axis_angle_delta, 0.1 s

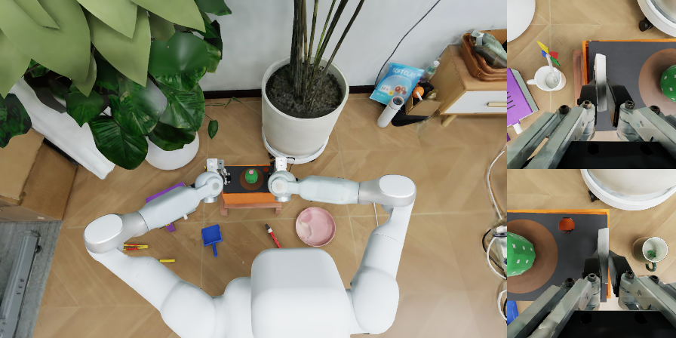R 543 -55 336, 50 -3 -87, -3 -100 1, 10. L 554 189 336, 50 -9 -86, -8 -99 6, 11. Camera 44 59 1506, 41 0 -91, -5 -100 -2

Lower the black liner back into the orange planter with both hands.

right position: 0.2 0.5 0.2; rotation: 0.73 -0.40 0.56 0.7; gripper: 0.0
left position: 0.1 -0.1 -0.1; rotation: -0.73 0.48 0.48 0.3; gripper: 0.0
